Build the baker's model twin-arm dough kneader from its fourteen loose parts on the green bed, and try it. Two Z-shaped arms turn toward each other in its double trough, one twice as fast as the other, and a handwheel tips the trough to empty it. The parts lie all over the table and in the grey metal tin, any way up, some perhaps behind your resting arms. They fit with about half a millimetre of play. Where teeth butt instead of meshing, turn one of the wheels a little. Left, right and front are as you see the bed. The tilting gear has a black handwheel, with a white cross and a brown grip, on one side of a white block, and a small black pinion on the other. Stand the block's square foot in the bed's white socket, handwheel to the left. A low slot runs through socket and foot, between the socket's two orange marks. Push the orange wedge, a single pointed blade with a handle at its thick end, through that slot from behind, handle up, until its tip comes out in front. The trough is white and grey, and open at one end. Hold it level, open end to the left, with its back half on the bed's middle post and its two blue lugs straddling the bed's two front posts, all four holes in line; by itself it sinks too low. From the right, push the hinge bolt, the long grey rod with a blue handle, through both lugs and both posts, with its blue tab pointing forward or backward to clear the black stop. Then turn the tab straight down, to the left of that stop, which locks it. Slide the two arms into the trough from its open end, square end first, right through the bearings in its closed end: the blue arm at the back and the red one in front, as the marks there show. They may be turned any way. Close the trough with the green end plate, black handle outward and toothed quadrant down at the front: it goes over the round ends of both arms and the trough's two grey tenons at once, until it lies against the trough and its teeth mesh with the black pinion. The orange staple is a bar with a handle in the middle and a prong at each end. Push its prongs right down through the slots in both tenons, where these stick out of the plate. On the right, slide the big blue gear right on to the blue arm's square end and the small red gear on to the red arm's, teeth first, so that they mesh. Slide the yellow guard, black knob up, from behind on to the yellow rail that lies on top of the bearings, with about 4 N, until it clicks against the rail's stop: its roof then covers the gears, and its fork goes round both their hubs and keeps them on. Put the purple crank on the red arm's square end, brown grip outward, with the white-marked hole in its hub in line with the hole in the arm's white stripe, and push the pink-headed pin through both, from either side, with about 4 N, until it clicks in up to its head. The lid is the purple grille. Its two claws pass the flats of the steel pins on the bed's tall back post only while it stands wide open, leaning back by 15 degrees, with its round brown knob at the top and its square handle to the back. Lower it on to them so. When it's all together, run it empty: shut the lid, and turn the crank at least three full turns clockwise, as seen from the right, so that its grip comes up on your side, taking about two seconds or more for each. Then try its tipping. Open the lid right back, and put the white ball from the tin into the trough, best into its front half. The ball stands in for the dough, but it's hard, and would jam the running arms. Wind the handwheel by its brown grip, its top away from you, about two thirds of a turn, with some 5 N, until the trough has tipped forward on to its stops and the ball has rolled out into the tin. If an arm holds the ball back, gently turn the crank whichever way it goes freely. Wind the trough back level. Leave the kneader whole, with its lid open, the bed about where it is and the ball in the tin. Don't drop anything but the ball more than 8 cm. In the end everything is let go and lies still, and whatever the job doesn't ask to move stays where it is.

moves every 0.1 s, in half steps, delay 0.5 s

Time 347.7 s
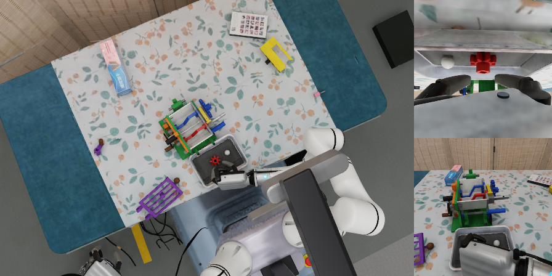C584 R511834263459564565416500446030e588762280 L417807192491580560421458544048e444742145

R489518518
R486518518
R492508506
R492506503
R494508505
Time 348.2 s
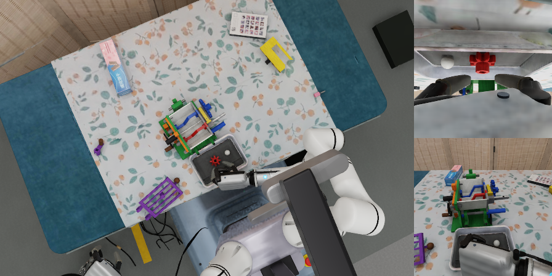C584 R510835264459565564415500447030e588762279 L417807192491580560421458544048e444742145

R492510509
R492510506
R492510506e508510494
R494508505e511510494
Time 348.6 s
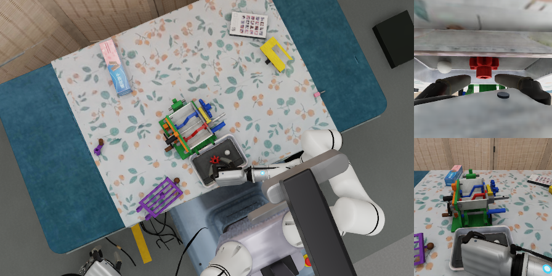C584 R509837266459565565415500447030e587763279 L417807192491580560421458544048e444742145

R498506504
hold
R498502497500500500466
R499500498500500500466
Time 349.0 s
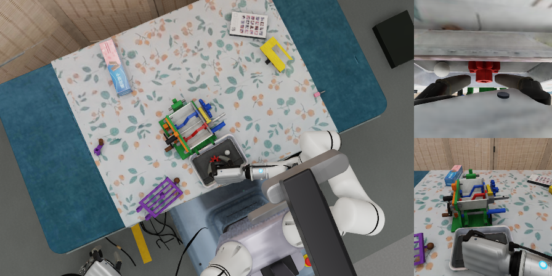C584 R507839268459565565416500446030e586763278 L417807192491580560421458544048e444742145

R499500498500500500487
R500500500500500500487
R500500500500500500487
hold
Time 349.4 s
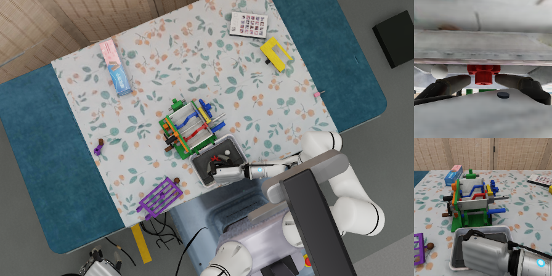C584 R507840269459564565415500447017e587764278 L417807192491580560421458544048e444742145

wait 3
R500482500
R500466500
R500456503
R500456503
R517446500488508507490
R534438499475516514490
R546436511462522519490
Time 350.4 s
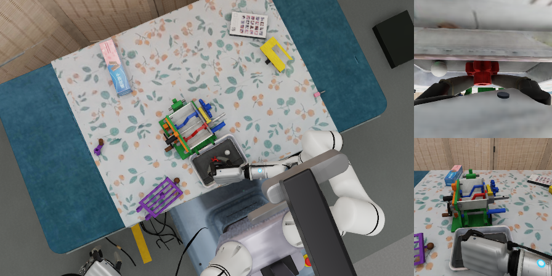C584 R507836268459564565416500446017e588762279 L417807192491580560421458544048e444742145

R551440521454526522490
R548454554449532529490
R541468574443534531490
R536476591444536529490
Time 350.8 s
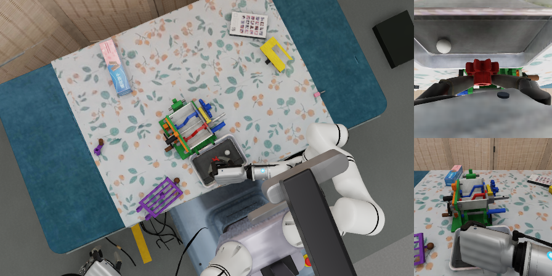C584 R510826268459568561413492451017e592757283 L417807192491580560421458544048e444742145

R534478592446536531490
R535482593446536528490
R535480593446536528490
R533482593444538529490
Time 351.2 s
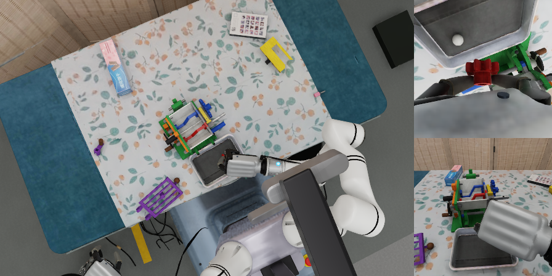C584 R519817275456580539410461479017e602756283 L417807192491580560421458544048e444742145

R531486592444538529490
R511506582448532527490
R491526572452530523490
R473542553460524517490
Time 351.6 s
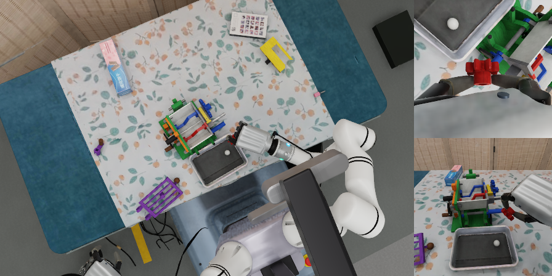C584 R525812292445582516421442522017e610757281 L417807192491580560421458544048e444742145

R463548541466518515490
R473530520482510509490
R489510506494504502490
hold
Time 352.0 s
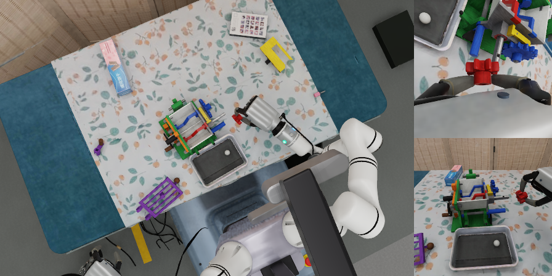C584 R527813309431572501443445561017e612758280 L417807192491580560421458544048e444742145

hold
hold
hold
R494500499
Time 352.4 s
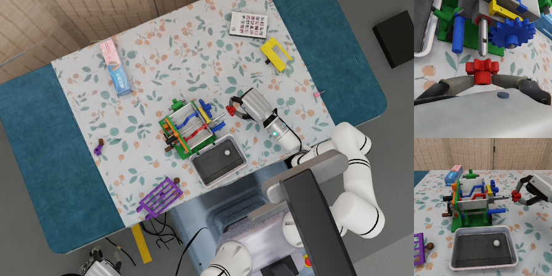C584 R523819314426567496452451573017e608762278 L417807192491580560421458544048e444742145

R490502497502502496490
R488504494
R486502491
R490502493
R491500494
R492500493
